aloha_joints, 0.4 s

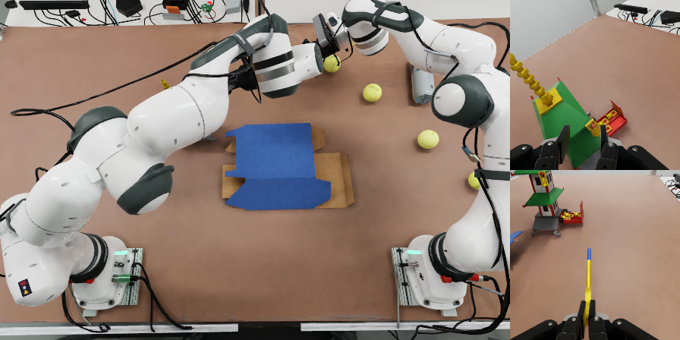R joints 3 59 24 -68 44 123 -109, 687 -111 112, -13 82 -56, 99 15 -1, 7. L joints -66 48 18 -65 31 76 -103, 500 150 247, 20 81 -56, 82 -45 -35, 37. Camera -81 21 1039, 35 1 -94, 0 -100 -1
[-1.160, 0.832, 0.317, -1.137, 0.543, 1.321, -1.789, 0.42, 0.052, 1.033, 0.413, -1.194, 0.762, 2.151, -1.911, 0.08]

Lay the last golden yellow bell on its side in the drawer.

[-1.287, 0.844, 0.374, -1.342, 0.681, 1.451, -2.147, 0.49, 0.052, 1.033, 0.413, -1.194, 0.762, 2.151, -1.911, 0.00]
